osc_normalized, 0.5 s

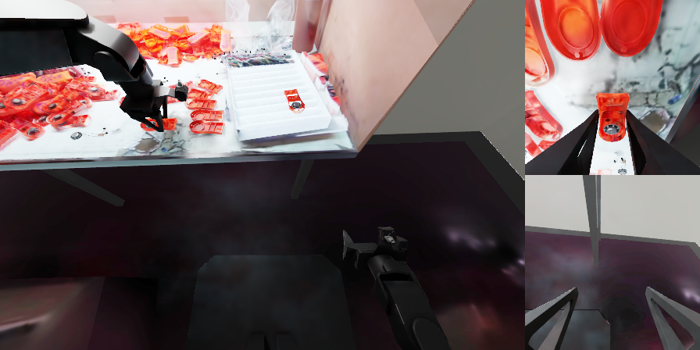R 326 -262 -167, 83 -7 -55, 1 -99 14, 99. L 581 301 13, 0 1 -100, -100 -3 0, 40. Base. Camera 220 23 353, 50 1 -87, 0 -100 -1

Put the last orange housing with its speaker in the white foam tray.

[0.000, 0.000, 0.000, 0.000, 0.000, 0.000, -0.97, 0.004, -0.005, 0.050, 0.006, -0.007, -0.014, 0.60, 0.000, 0.000, 0.000]
